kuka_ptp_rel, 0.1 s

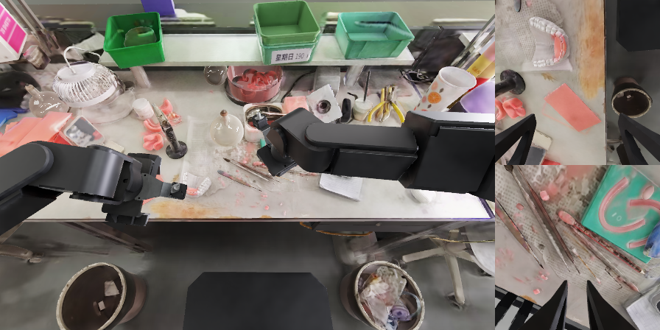R joints -53 22 89 -102 -58 -46 77, 487 -41 64, 10 5 -99, 56 -83 2, 20. L joints 23 -54 -44 120 36 -47 -81, 403 240 107, 25 0 -97, -96 12 -25, 85. Torso joints 36. Base. Camera 218 25 538, 51 2 -86, 1 -100 -2

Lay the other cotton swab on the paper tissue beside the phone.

R: PTP_REL {A1 0.00, A2 0.00, A3 1.10, A4 -1.18, A5 0.00, A6 0.39, A7 0.59}
R: GRIP(19.4)
L: GRIP(85.8)
